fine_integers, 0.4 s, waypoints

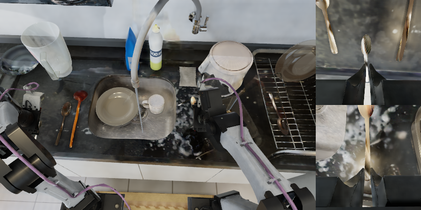R 293 -141 110, 53 13 -84, 11 -99 -9, 9. L 250 487 68, 27 8 -96, -3 -100 -9, 5. Camera -32 0 849, 48 1 -88, 4 -100 1
29252,-14091,11042,-29048,-1166,-8461,928,25012,48710,6819,-30241,636,-4149,514

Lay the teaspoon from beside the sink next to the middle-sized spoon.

28185,-11485,6779,-29637,174,-8158,0,27086,55449,6878,-30367,637,-4249,0
